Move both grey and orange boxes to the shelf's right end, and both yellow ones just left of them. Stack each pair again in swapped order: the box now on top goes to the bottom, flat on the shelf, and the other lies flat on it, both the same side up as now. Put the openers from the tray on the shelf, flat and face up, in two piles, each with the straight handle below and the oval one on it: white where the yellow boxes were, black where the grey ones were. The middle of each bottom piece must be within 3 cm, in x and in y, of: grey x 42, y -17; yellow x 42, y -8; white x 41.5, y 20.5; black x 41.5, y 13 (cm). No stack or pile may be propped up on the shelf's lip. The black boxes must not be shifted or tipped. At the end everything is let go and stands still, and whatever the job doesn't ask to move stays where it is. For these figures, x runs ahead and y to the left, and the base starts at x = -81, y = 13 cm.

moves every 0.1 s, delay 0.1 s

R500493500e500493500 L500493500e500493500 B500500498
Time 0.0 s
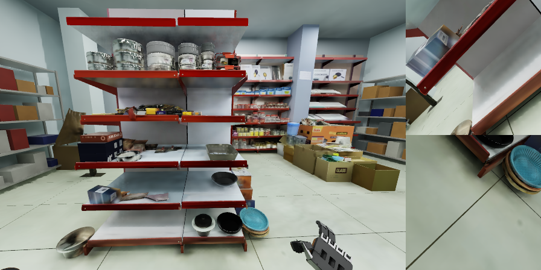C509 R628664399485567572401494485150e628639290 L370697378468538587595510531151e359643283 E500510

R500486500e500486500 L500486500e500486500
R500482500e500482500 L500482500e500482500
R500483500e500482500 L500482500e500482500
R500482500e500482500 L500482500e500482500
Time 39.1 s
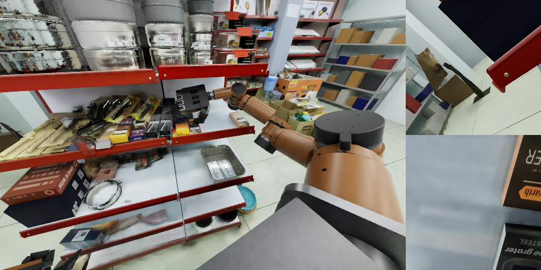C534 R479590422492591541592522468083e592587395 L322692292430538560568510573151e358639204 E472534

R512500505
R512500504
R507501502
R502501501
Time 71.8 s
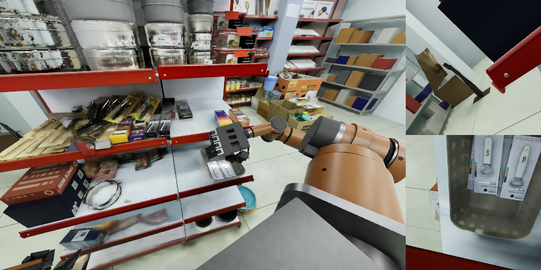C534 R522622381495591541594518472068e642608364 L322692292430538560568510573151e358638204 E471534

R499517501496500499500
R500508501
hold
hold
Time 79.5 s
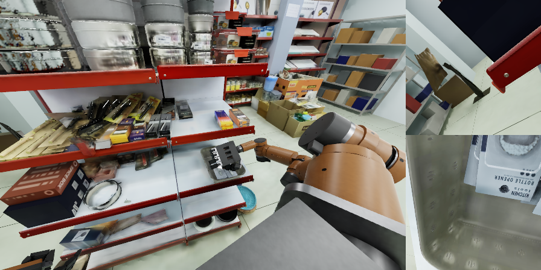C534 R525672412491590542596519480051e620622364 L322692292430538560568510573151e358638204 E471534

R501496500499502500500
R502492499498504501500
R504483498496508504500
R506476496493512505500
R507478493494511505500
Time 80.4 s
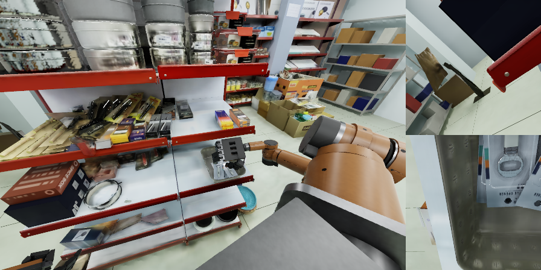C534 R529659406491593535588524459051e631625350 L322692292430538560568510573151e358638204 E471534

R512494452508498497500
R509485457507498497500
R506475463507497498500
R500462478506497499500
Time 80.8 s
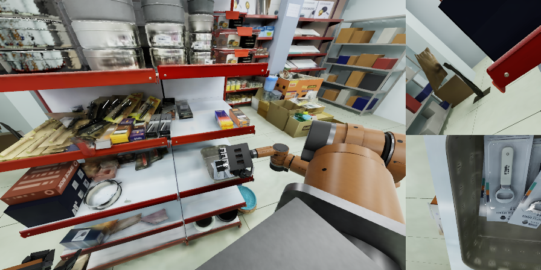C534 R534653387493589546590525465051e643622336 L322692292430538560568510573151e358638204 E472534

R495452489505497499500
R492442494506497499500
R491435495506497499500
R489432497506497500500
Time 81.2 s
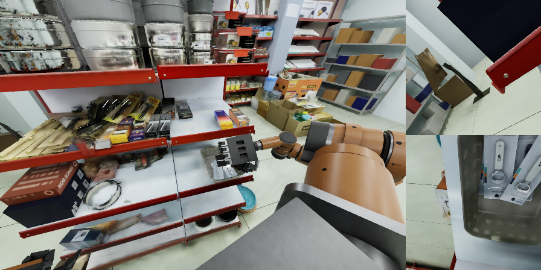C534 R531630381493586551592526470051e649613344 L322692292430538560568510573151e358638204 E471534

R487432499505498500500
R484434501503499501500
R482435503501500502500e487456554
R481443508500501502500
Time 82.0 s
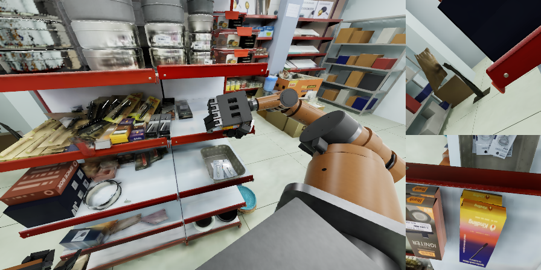C534 R517585389493586551591527469051e639584383 L322692292430538560568510573151e358638204 E471534

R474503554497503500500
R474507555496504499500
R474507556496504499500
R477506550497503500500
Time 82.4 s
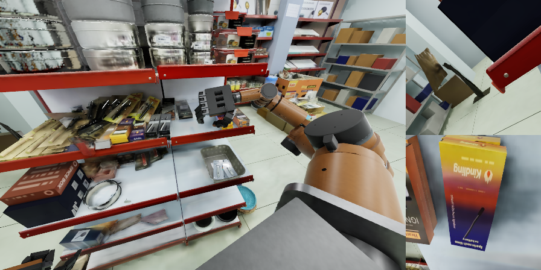C534 R506587413496588547589524462051e623587390 L322692292430538560568510573151e358638204 E471534

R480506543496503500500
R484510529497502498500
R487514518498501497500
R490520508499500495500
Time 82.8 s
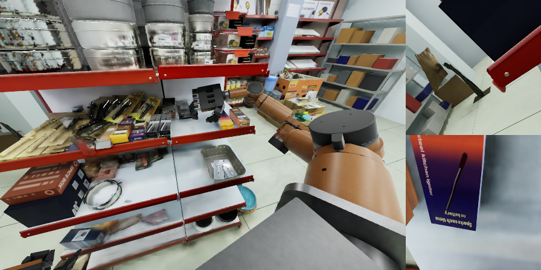C534 R498591429500590544588520458051e610587394 L322692292430538560568510573151e358638204 E471534

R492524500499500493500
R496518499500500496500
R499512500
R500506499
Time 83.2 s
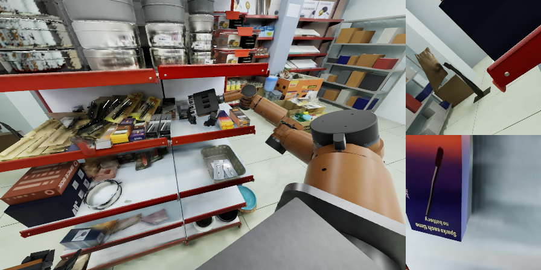C534 R496599430506590543590514458051e606588394 L322692292430538560568510573151e358638204 E471534

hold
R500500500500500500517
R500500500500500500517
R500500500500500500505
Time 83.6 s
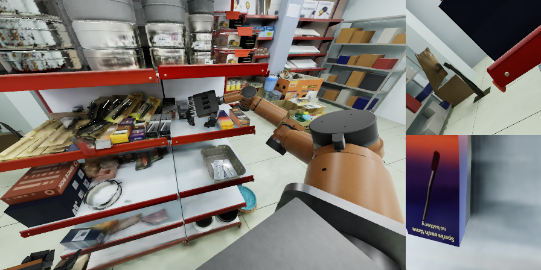C534 R496600430506590543590514458065e607588394 L322692292430538560568510573151e358638204 E471534

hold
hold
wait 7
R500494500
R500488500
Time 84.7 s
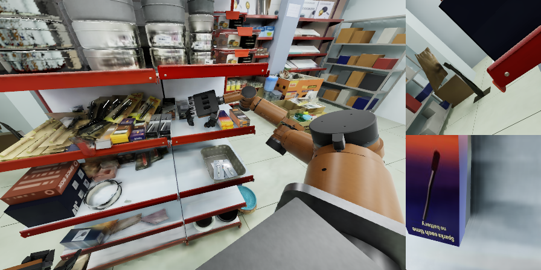C534 R496600430506590543590514458068e607588394 L322692292430538560568510573151e358638204 E471534

R502487492
R505488483501499501500
R510492470502498502500
R514494460502497502500
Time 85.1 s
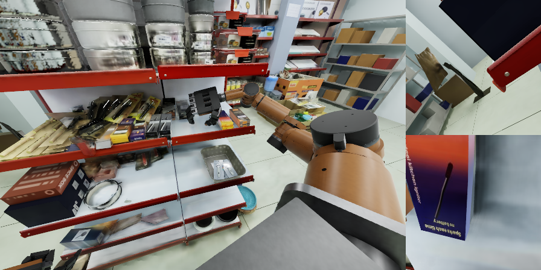C534 R497594424504590544590516459068e610586394 L322692292430538560568510573151e358638204 E471534

R518495450503497503500
R520494442503497504500
R520496443503496503500
R519496447503496502500
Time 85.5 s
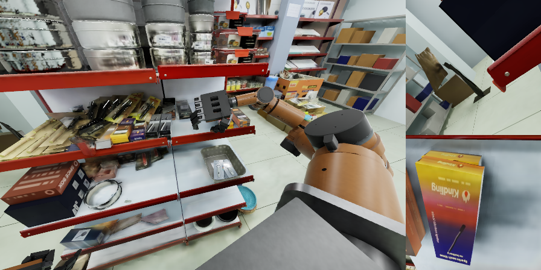C534 R505591401498588547591522464068e625587389 L322692292430538560568510573151e358638204 E471534

R521508455502497502500
R523519462501497501500
R525534474499496499500
R525544486499496498500e521537464
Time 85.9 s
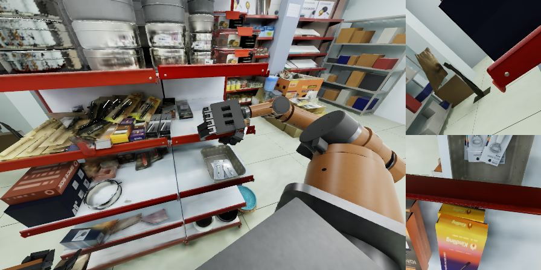C534 R514596384493586550592525470068e638590381 L322692292430538560568510573151e358638204 E471534

R520554492495498497500
R516560496492498497500
R509554499490499497500
R501544501490500497500
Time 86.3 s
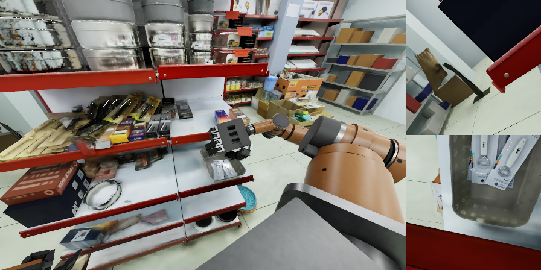C534 R521616381494589546594520473068e643604367 L322692292430538560568510573151e358638204 E471534

R499529501493500498500
R499517501496500499500
R500508501
hold
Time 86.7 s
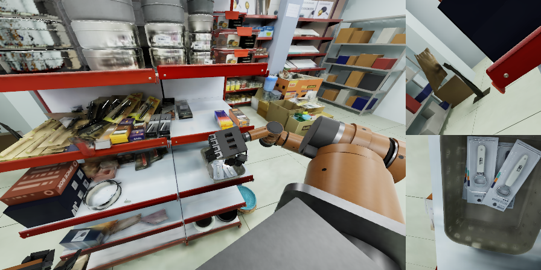C534 R522630382497593536595514471068e641610362 L322692292430538560568510573151e358638204 E471534

hold
hold
R501503501501502500500
R503507503502503499500
R508517506506504498500
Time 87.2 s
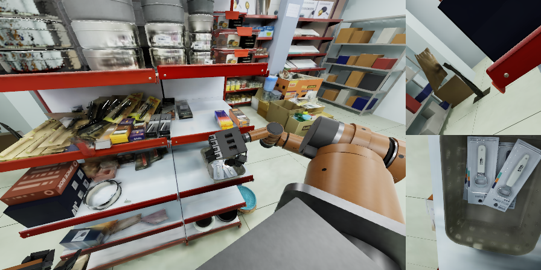C534 R522631382498593537594514469068e642611361 L322692292430538560568510573151e358638204 E471534

R511525509509506498500
R513532510509509497500
R515536512510510496500
R511537519507508495500
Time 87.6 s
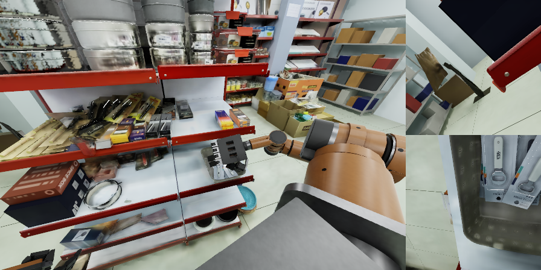C534 R526640387504588548591516463067e646612354 L322692292430538560568510573151e358638204 E471534

R505538526503507495500
R499535533500505496500
R495533536496504497500
R494531533496503498500
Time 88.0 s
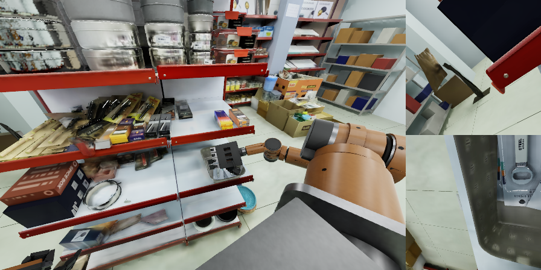C534 R528658400517584551588511453067e642617351 L322692292430538560568510573151e358638204 E471534

R494529528497502498500
R495520518
R497513509
R499507504
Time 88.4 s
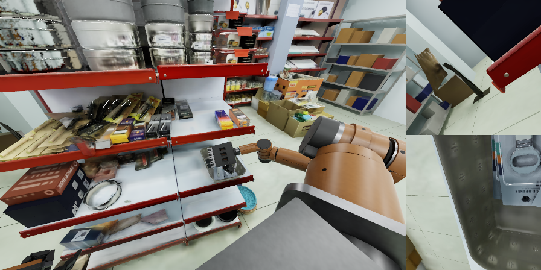C534 R526669410520586548587507451067e634621354 L322692292430538560568510573151e358638204 E471534

hold
hold
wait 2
R502505500
R504511500501500500500
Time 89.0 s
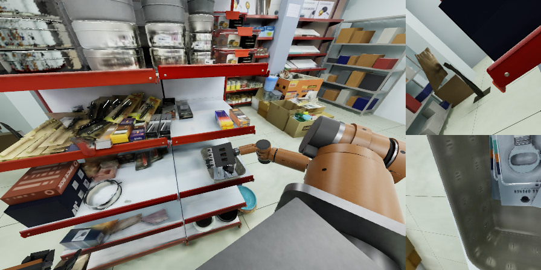C534 R526670410520586548587507451067e633622354 L322692292430538560568510573151e358638204 E471534

R503513500
R502512500
R501507500
R501502500
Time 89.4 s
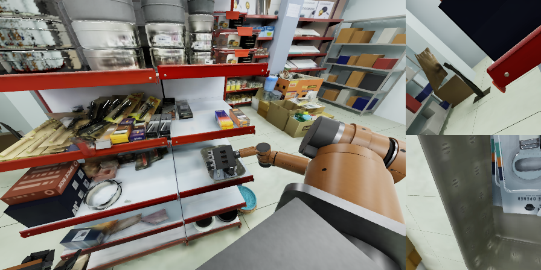C534 R528675411520585549587508451067e632623351 L322692292430538560568510573151e358638204 E471534

R500500500500500500483
R500500500500500500483
hold
hold
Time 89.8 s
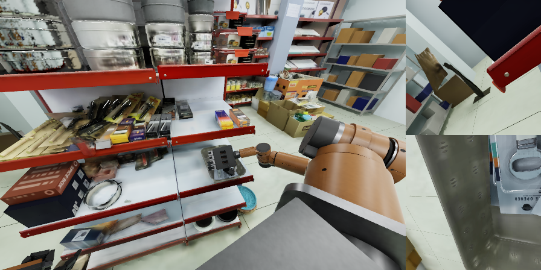C534 R528675411520585548587508451050e632624351 L322692292430538560568510573151e358638204 E471534

hold
hold
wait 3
R500496500499500501500
R500491500499500502500
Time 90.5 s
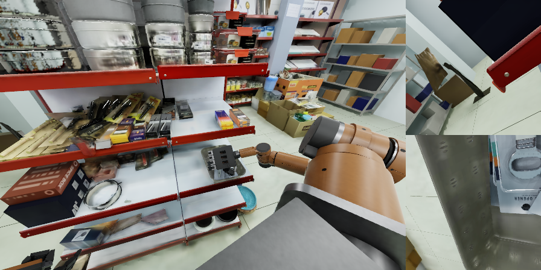C534 R528675411520585548587508451051e632624351 L322692292430538560568510573151e358638204 E471534

R501489501498500506500
R501490500496500510500
R501494500496501510500
R501495500497500508500
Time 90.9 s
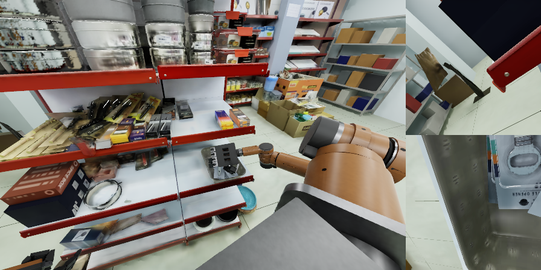C534 R528670411510589545586515451051e632625348 L322692292430538560568510573151e358638204 E471534

R501498500498500504500
hold
hold
hold
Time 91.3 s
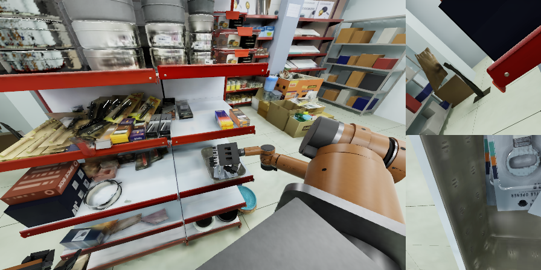C534 R528670411506590543585518450051e631626346 L322692292430538560568510573151e358638204 E471534

R501495500499500502500
R502491499498500503500
R504483499495500506500
R505476499493499509500
R505482500495500507500
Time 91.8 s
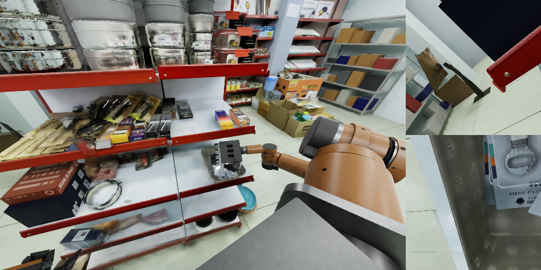C534 R529664410499593538584522450051e632626346 L322692292430538560568510573151e358638204 E471534

R503488500497500504500
R501494499
hold
hold
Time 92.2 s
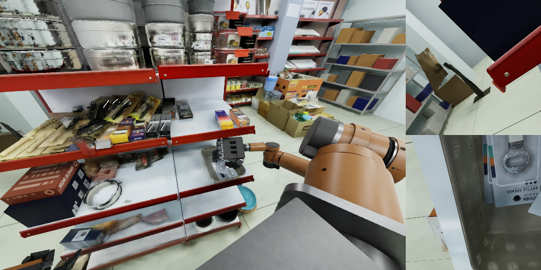C534 R530659410494594534583524449051e633626346 L322692292430538560568510573151e358638204 E471534

hold
R501499494501499500500
R503499488502498499500
R506497475504496498500
R508495463505494497500
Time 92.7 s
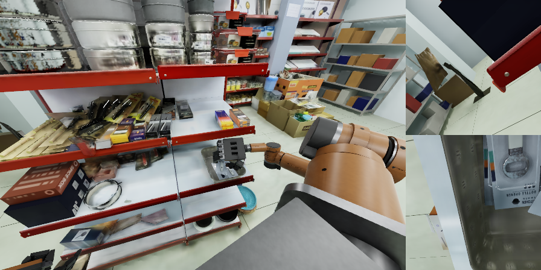C534 R531659406494593536584525452051e635625344 L322692292430538560568510573151e358638204 E471534

R509494457506493497500
R509492455507493497500
R505480463507494497500
R501469472506494498500
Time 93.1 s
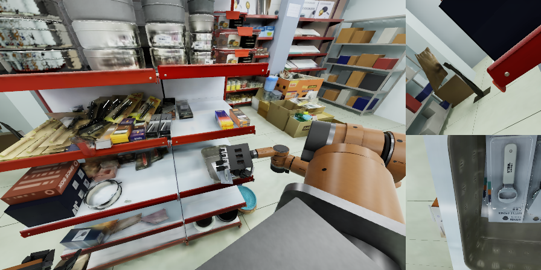C534 R534656390494590544589525462051e643622335 L322692292430538560568510573151e358638204 E471534

R496457484506496499500
R493448493505497499500
R490440495506497499500
R489436496507497499500
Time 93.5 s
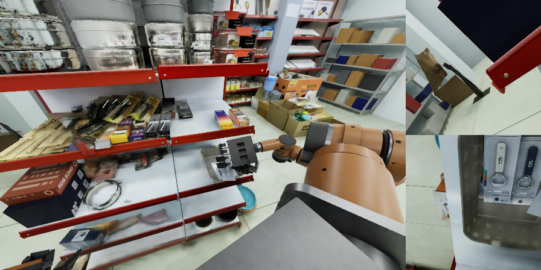C534 R532634382493586550592526469051e649614342 L322692292430538560568510573151e358638204 E471534

R488434497505497500500
R486434498504498501500
R484436501502500501500
R482438503500501501500
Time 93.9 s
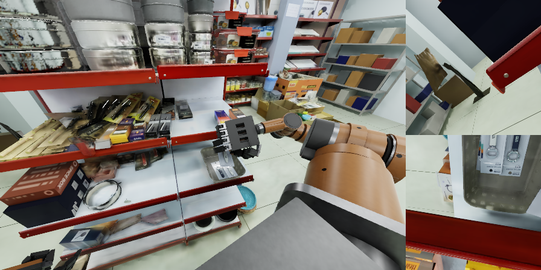C534 R527606380491584553592527473051e650598364 L322692292430538560568510573151e358638204 E471534

R481447510500501501500e480463542
R481456517500502501500e476473534
R478472530499502501500
R477487541498502500500
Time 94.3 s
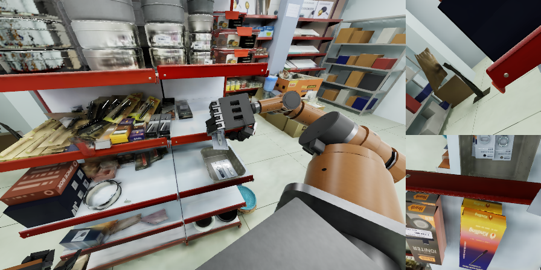C534 R518586386492585551591527470051e642584381 L322692292430538560568510573151e358638204 E471534

R476498548497502500500
R475504554497503500500
R474507554496503499500
R474507555496502499500
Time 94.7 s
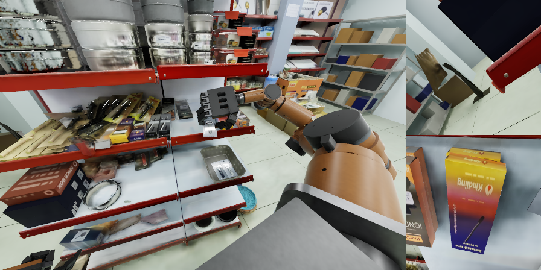C534 R508586407494587548590525465051e627586389 L322692292430538560568510573151e358638204 E471534

R477506548497502500500
R480505540497502500500
R485510527497501498500
R488514516498501496500
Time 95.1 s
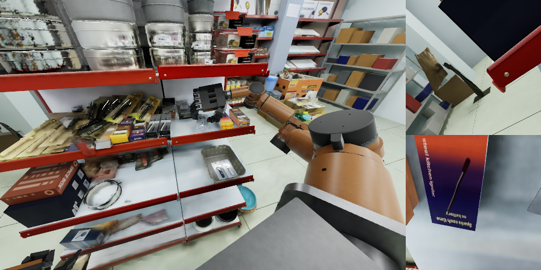C534 R500589426496589545590523462051e613587393 L322692292430538560568510573151e358638204 E471534

R491520507499501494500
R492524500500500493500
R496518499500500496500
R499511500
